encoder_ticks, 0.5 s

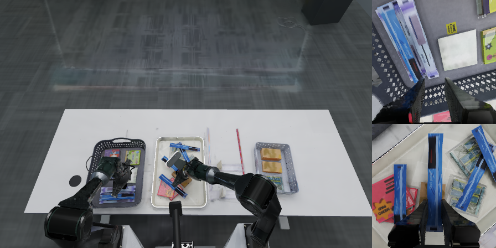R joints 53 103 -59 -11 27 10, 260 9 67, 29 26 -92, 75 -66 5, 19. L joints -8 81 -39 -4 50 -83, 209 260 89, 2 -1 -100, 97 -26 2, 30. Camera -84 -18 1031, 54 0 -84, -1 -100 -1
2656,3223,1375,1921,2358,2160,19,1957,2966,1609,2008,2619,1106,30

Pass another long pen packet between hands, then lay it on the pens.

2767,3208,1324,1922,2405,2214,6,1782,3054,1418,2034,2723,1076,30
